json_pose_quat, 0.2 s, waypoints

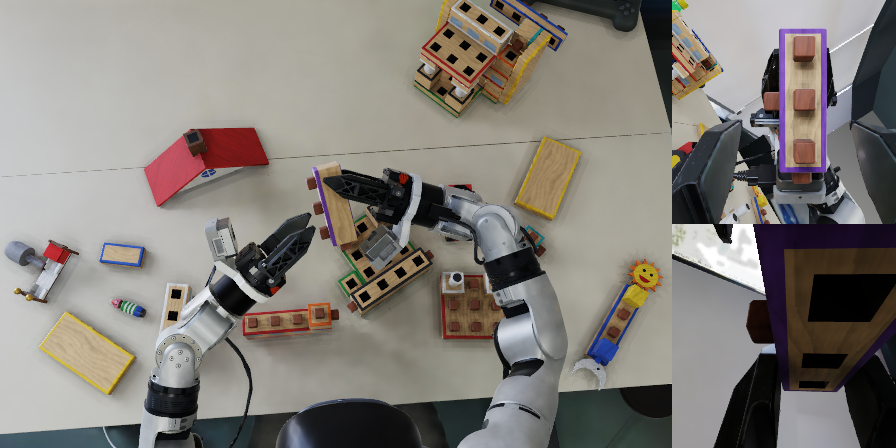R 357 -4 245, 25 94 25, -54 -9 84, 31. L 311 31 212, 57 -77 30, -55 -8 83, 62. Camera 69 12 950, 31 -2 -95, -8 -100 0
{"right": {"position": [0.357, -0.004, 0.245], "rotation": [0.300, -0.081, 0.605, 0.733], "gripper": 0.031}, "left": {"position": [0.311, 0.031, 0.212], "rotation": [0.678, 0.590, 0.037, 0.437], "gripper": 0.062}}

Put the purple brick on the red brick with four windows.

{"right": {"rotation": [0.300, -0.082, 0.605, 0.733], "gripper": 0.018}, "left": {"position": [0.310, 0.030, 0.210], "rotation": [0.679, 0.591, 0.037, 0.434], "gripper": 0.063}}
